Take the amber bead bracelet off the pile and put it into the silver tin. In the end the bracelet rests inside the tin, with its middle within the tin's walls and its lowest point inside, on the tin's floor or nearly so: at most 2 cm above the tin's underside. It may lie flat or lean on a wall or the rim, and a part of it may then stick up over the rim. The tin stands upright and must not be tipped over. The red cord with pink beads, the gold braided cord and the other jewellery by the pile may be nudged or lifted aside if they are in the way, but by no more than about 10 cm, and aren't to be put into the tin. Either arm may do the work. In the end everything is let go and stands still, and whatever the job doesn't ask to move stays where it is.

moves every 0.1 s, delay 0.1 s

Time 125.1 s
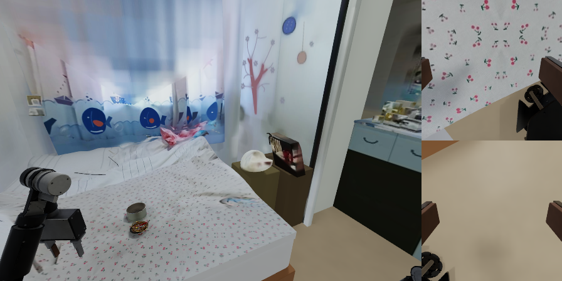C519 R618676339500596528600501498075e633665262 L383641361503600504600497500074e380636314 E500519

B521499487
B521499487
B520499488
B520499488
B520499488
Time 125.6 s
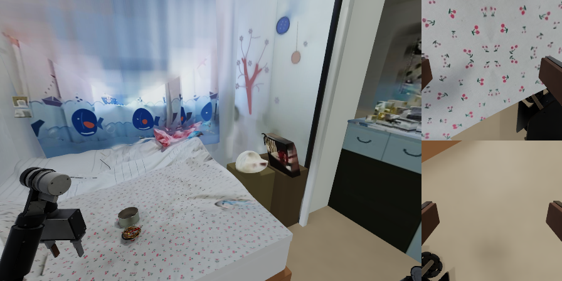C519 R618676339500596528600501498075e633665262 L383641361503600504600497500074e380636314 E500519

B520499487
B520499487
B520499487
B520499487
B520499488
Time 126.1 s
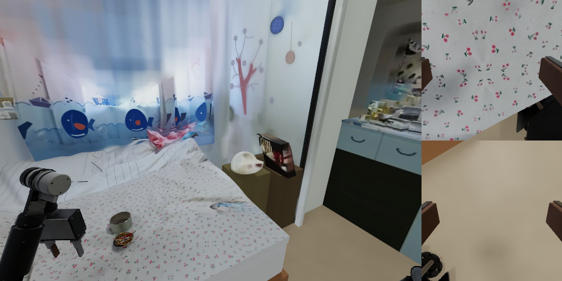C519 R618676339500596528600501498075e633665262 L383641361503600504600497500074e380636314 E500519

B520499488
B520499488
B520499488
B521499487
B521499487
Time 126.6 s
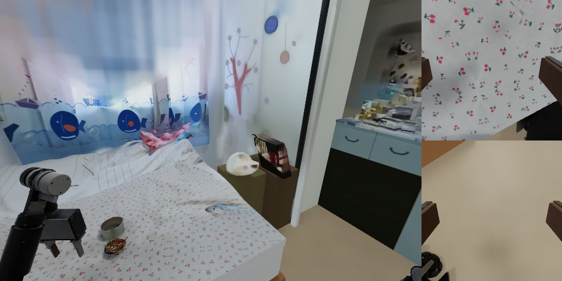C519 R618676339500596528600501498075e633665262 L383641361503600504600497500074e380636314 E500519

B521499487
B521499488
B520499488
B520499488
B520499487
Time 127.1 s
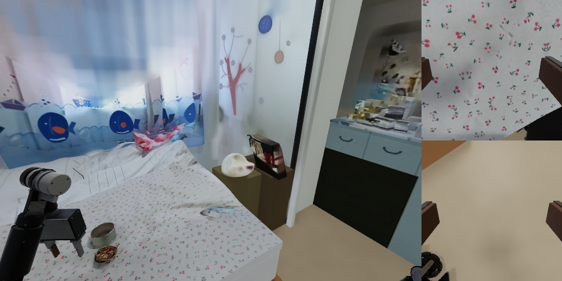C519 R618676339500596528600501498075e633665262 L383641361503600504600497500074e380636314 E500519

B520499487
B520499487
B515500491
B510500494
B506500497
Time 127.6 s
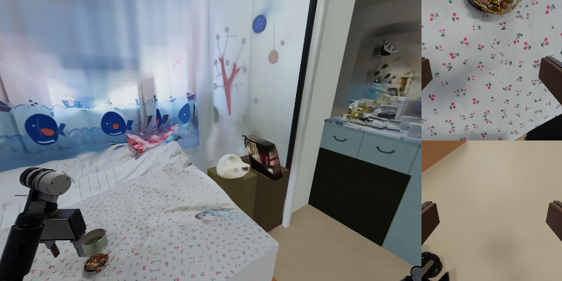C519 R618676339500596528600501498075e633665262 L383641361503600504600497500074e380636313 E500519

hold
hold
hold
L499498506502500500500
L498497512504500500500
L495495519506500501500
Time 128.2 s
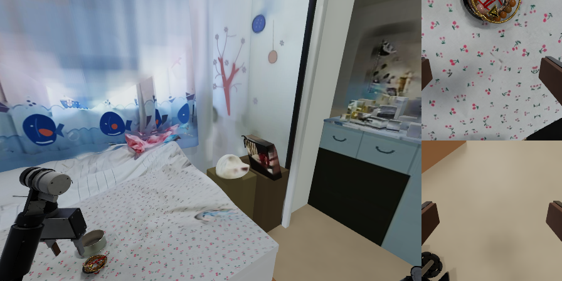C519 R618676339500596528600501498075e633665262 L383640364503600507600497500074e379635314 E500519

L493494526508500501500
L492493531510500501500
L491492535511500501500
L491492532510500501500
L492493528509500501500
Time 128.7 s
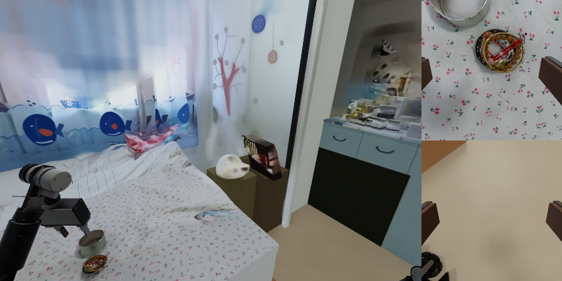C519 R618676339500596528600501498075e633665262 L379636382501596527600499500074e374633315 E500519

L494494523507500501500
L495495518505500501500
L496497513504500501500
L497498509503500500500
L499499504
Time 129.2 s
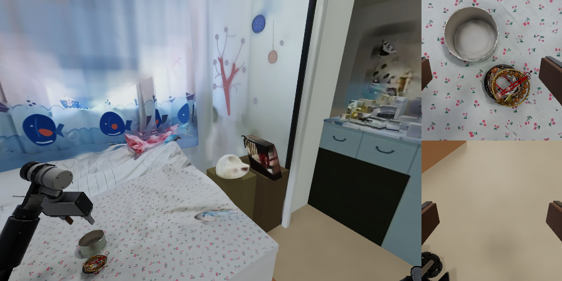C519 R618676339500596528600501498075e633665262 L376634391500593536600500500074e371632315 E500519

Le505500501
Le505500501
hold
hold
hold
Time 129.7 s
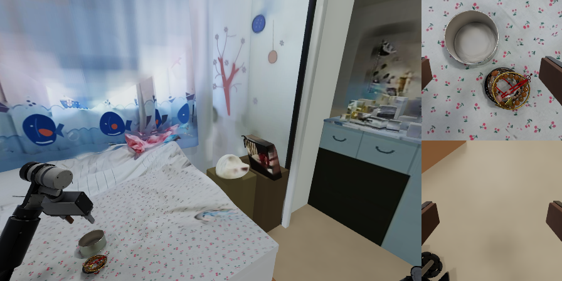C519 R618676339500596528600501498075e633665262 L376634391500593536600500500074e372632315 E500519

L501503499499503501460
L503507497497506502460
L505513495495511502465
L507517494494516503477
L507521492494518504491
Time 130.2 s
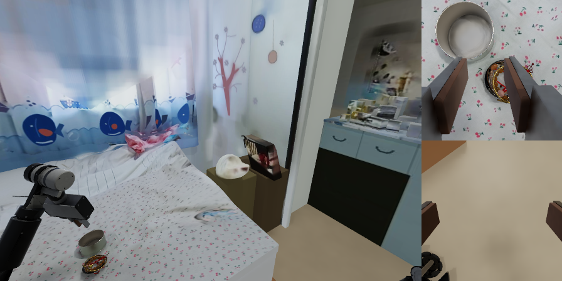C519 R618676339500596528600501498075e633665262 L378639389503595530598503482019e370632315 E500519

L508523491493520504500
L508523491492521504500
L508523491492521504500
L508524490492520504500
L508523491492520504500
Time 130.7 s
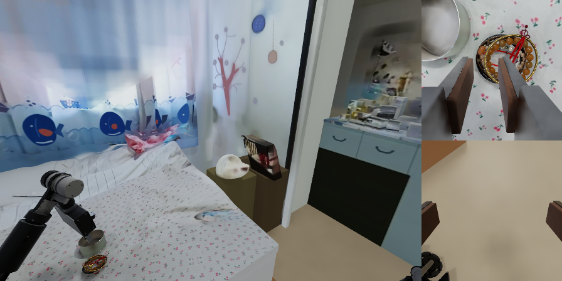C519 R618676339500596528600501498075e633665262 L383653384504599514583504444017e365633313 E500519

L508521492493519503500
L507519492494517503500
L505516494495514503500
L504512495496511502500
L503508496497508502500
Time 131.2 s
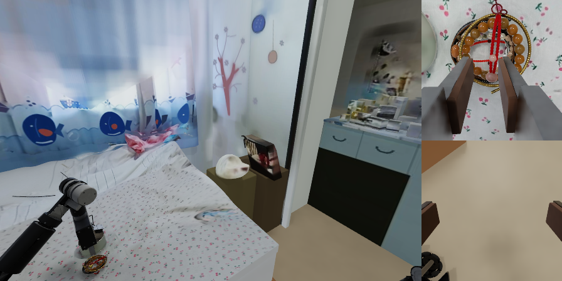C519 R618676339500596528600501498075e633665262 L387662380501600502562501421017e363632313 E500519

L503506498498505501500
L502503499
hold
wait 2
L501505501
L502511502500501500500
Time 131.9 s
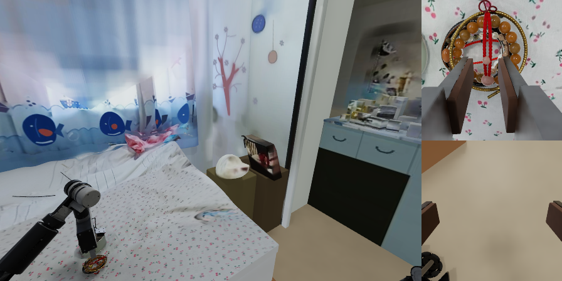C519 R618676339500596528600501498075e633665262 L387664380500600500559500419017e363633313 E500519

L501515501
L501517500500501500500
L501514500
L500510499
L499507499
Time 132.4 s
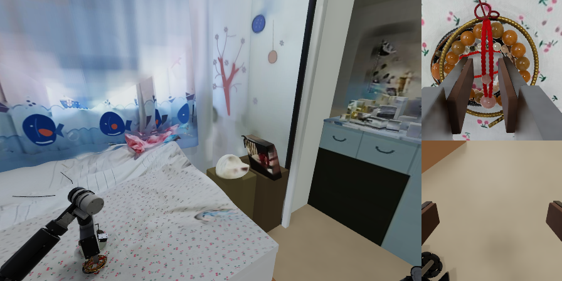C519 R618676339500596528600501498075e633665262 L388672380500600500557500418017e363635310 E500519

L499505500
L500502500500500500495
L500500500500500500495
L500500500500500500495
L500500500500500500495
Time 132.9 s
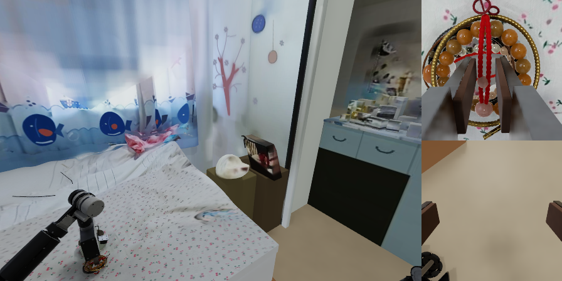C519 R618676339500596528600501498075e633665262 L388674380500600500557500418010e363636310 E500519

L500500500500500500495
L500500500500500500495
L500500500500500500495
L500500500500500500508
hold
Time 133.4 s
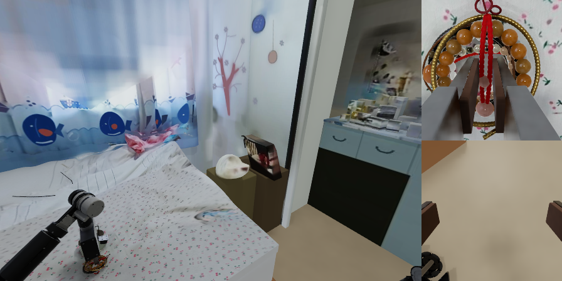C519 R618676339500596528600501498075e633665262 L388674380500600500557500418009e363636310 E500519

L501496501
L503492502
L503487502
L501483501
L500484501
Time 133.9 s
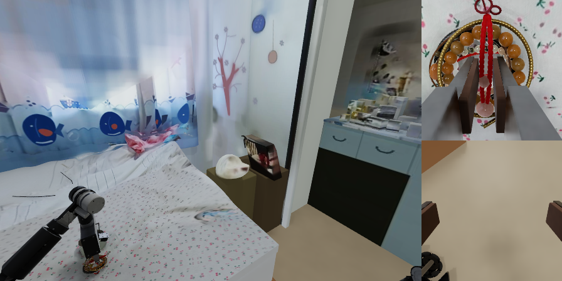C519 R618676339500596528600501498075e633665262 L389669381500600500557500418009e363634312 E500519

L500487501
L501493500
hold
hold
hold
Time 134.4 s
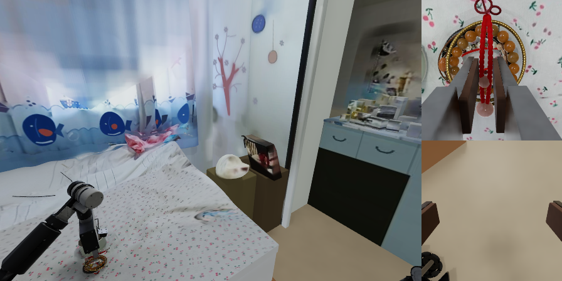C519 R618676339500596528600501498075e633665262 L389666381500600500557500418009e364632314 E500519

L502500506
L504499512
L506498520
L509498527
L510500529
L510503530
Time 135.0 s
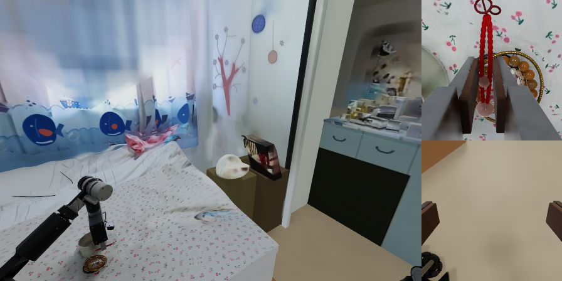C519 R618676339500596528600501498075e633665262 L393666393501600500557500418009e368627319 E500519

L507512520
L503520509
L501523502
L500522500
L500517499
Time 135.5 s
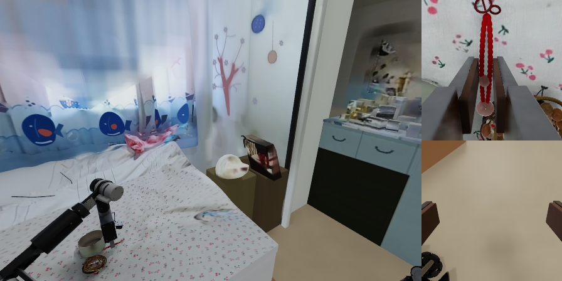C519 R618676339500596528600501498075e633665262 L395676399501600500557500418009e371624322 E500519

L500513499
L500510500
L500508500
L500504500500500501514
L500500499500500501508
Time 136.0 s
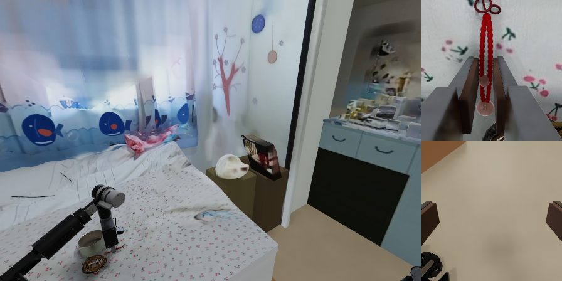C519 R618676339500596528600501498075e633665262 L395681399500600500557500418014e372626320 E500519

hold
hold
hold
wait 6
L500494500
L500487500
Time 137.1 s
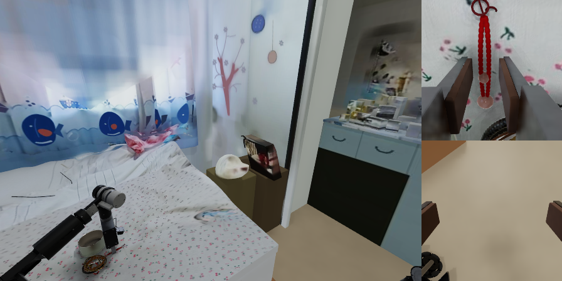C519 R618676339500596528600501498075e633665262 L395680398499600500557500418018e372626321 E500519

L500477501
L500470501
L498471499501498500500
L496473497500496500500
L492482492500487499500
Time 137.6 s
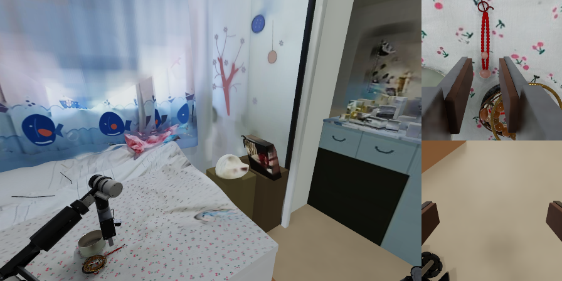C519 R618676339500596528600501498075e633665262 L394666397499600500560500420018e371624322 E500519

L488489488501479499500
L485496485500479500500
L484500484500479500500
L484501484500478500500
L485501484500478499500
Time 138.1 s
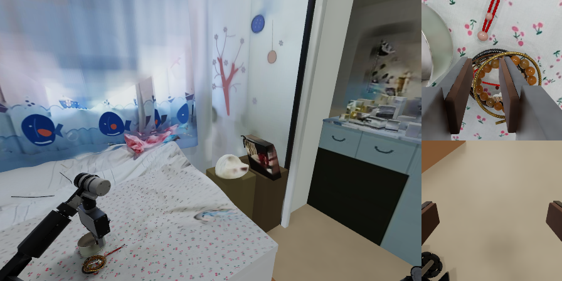C519 R618676339500596528600501498075e633665262 L385663389500600500588500452018e370629318 E500519

L487501485500481499500
L488502487500483500500
L490501490500485500500
L492501491500488500500
L494500494500492500500
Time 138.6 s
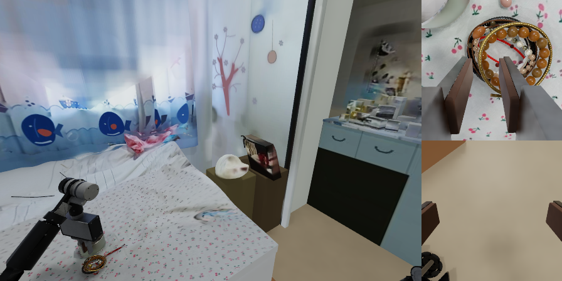C519 R618676339500596528600501498075e633665262 L380664383500600500598500480018e370634313 E500519

L496500496500495500500
L498500498
hold
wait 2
L500505500500499499500
L501510501
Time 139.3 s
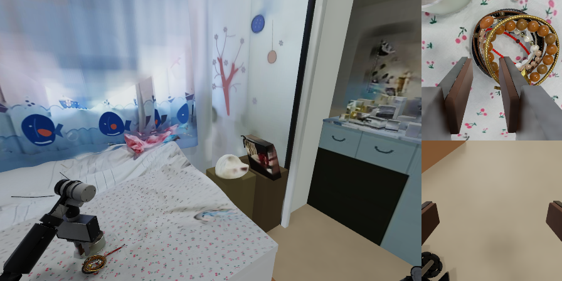C519 R618676339500596528600501498075e633665262 L378665381500600500599500487018e371636312 E500519

L501514501500499500500
L500515500
L500512499
L500509500
L500506500
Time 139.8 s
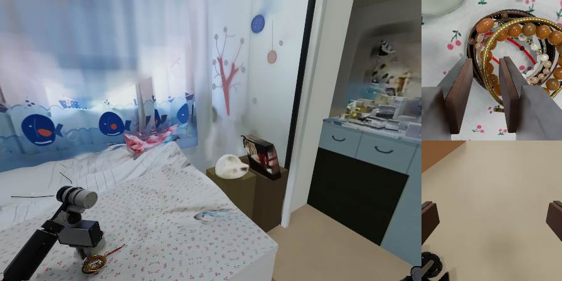C519 R618676339500596528600501498075e633665262 L378672382501600500599499489018e371638310 E500519

L500505500
L500503500500500500495
L500500499500500500495
L500499500500500500495
L500500500500500500495
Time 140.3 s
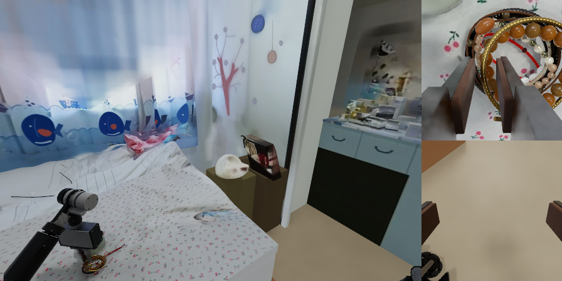C519 R618676339500596528600501498075e633665262 L378673382501600500599499489012e371639309 E500519

L500500500500500500495
L499499500500500500495
L500499500500500500495
L500500500500500500496
hold
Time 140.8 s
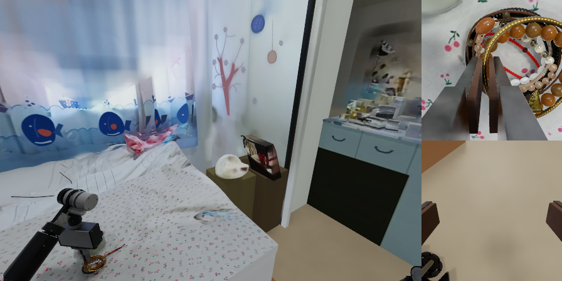C519 R618676339500596528600501498075e633665262 L378673382501600500599499489004e371639309 E500519

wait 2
L500493500500500500508
L500487500
L500484501
L500483501
L500490501
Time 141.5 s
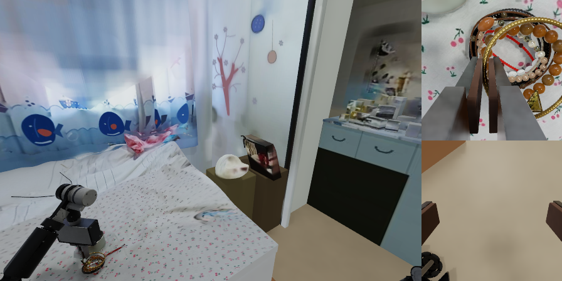C519 R618676339500596528600501498075e633665262 L378668381501600500599499489004e371637311 E500519

L500497501
hold
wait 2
L503500493
L506500487
L510500479
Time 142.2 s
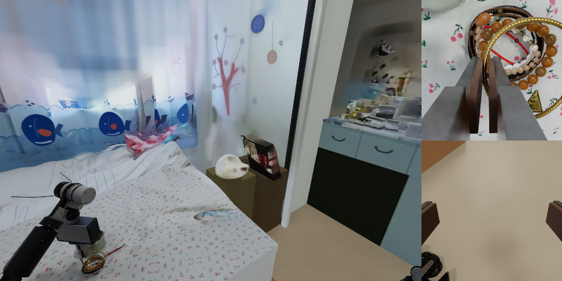C519 R618676339500596528600501498075e633665262 L379666380501600500599499489004e372638310 E500519

L513499471
L514501469
L514504469
L509512480
L504519492
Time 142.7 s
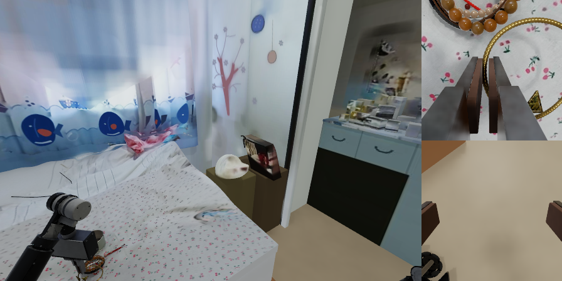C519 R618676339500596528600501498075e633665262 L386668364501600501599499489004e376647302 E500519

L501517496
L500514499
L500511500
L500509499
L500505499500500501517
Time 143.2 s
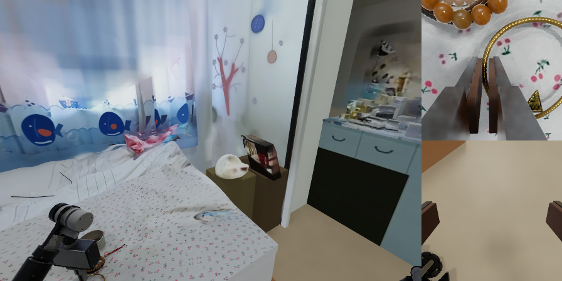C519 R618676339500596528600501498075e633665262 L387676364501600501599499489004e376650297 E500519

L500501500500500501517
L500500500500500500505
hold
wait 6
L500492500
L500484500
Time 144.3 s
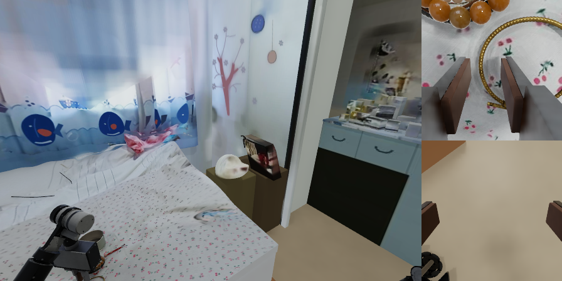C519 R618676339500596528600501498075e633665262 L386675363500600500599500489020e376650298 E500519

L500480501
L500480502
L501484504500510500500
L502487505500521500500
L501490507500524500500
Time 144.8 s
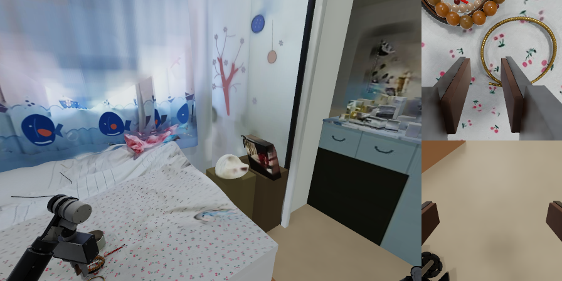C519 R618676339500596528600501498075e633665262 L387666364500600500596500473020e374645303 E500519

L501492509500524500500
L502495510500524501500
L503497512501524501500
L503498511500523500500
L502500510500522500500
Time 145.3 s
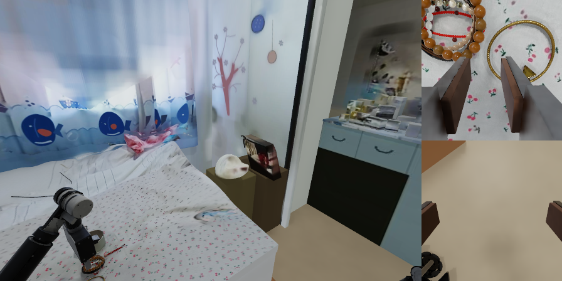C519 R618676339500596528600501498075e633665262 L389664370500600500573500431020e366639307 E500519

L501500508500518500500
L501500505500514500500
L501499504500510500500
L500499503500506501500
hold
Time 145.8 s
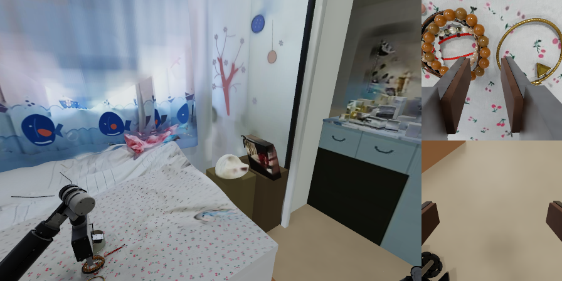C519 R618676339500596528600501498075e633665262 L389664373500600500553500415020e362636309 E500519

hold
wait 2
L499506500
L499512499
L499516499499500499500
L499519499
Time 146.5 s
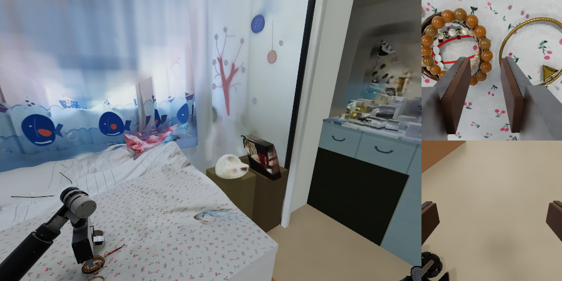C519 R618676339500596528600501498075e633665262 L389668373501600500553500415020e361637308 E500519

L500515499
L500510499
L500508499
L500506500
L500503500500500500495
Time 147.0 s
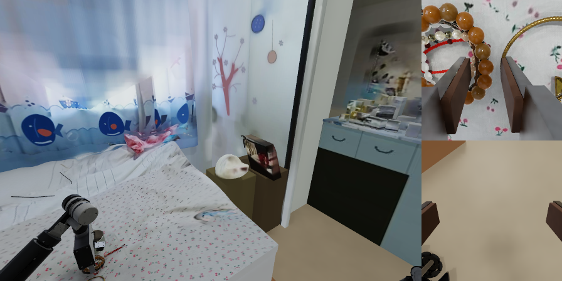C519 R618676339500596528600501498075e633665262 L389674373501600500553499415020e361639305 E500519

L500501500500500500495
L500500500500500500492
L500500500500500500493
L500500500500500500495
L500499500500500500495
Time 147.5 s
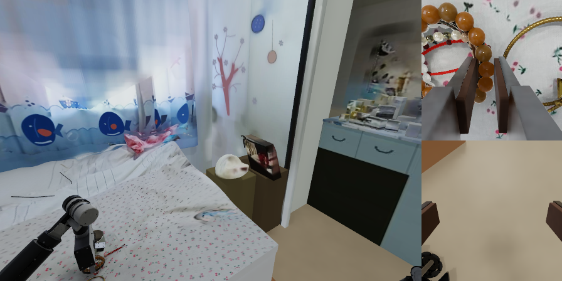C519 R618676339500596528600501498075e633665262 L389674373501600500553499415010e361639305 E500519

L500500500500500500495
L500500500500500500495
L500499500500500500495
L500500500500500500506
hold
hold
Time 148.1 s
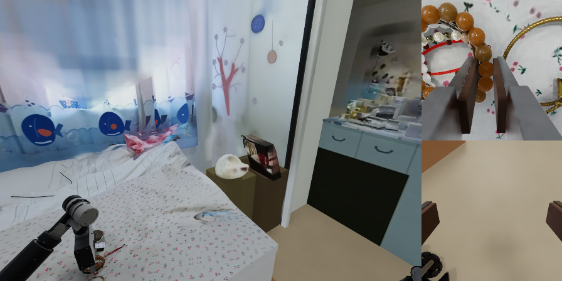C519 R618676339500596528600501498075e633665262 L389674373501600500553499415010e361639305 E500519

hold
L500494500
L500489500500500501500
L500481500
L500475500
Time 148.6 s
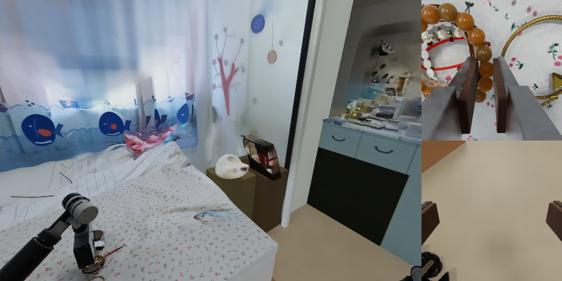C519 R618676339500596528600501498075e633665262 L389670372500600500553500415010e361637308 E500519

L494477511
L487481520
L479489529
L474497537
L476499533
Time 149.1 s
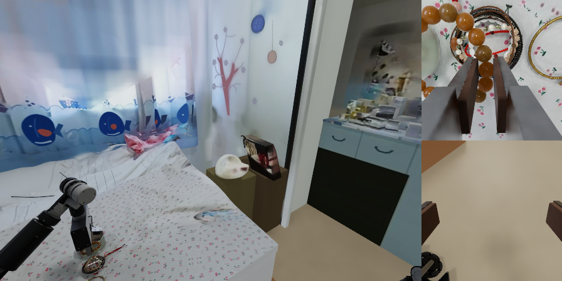C519 R618676339500596528600501498075e633665262 L380662385500600500553500415010e359628315 E500519

L478500529
L482499524
L486499519
L491500513
L494499509
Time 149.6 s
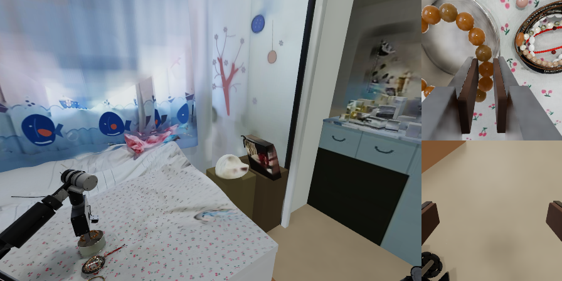C519 R618676339500596528600501498075e633665262 L372663396500600500553500415010e357619320 E500519

L497499504
hold
hold
hold
L501506502
L502512504501501499500
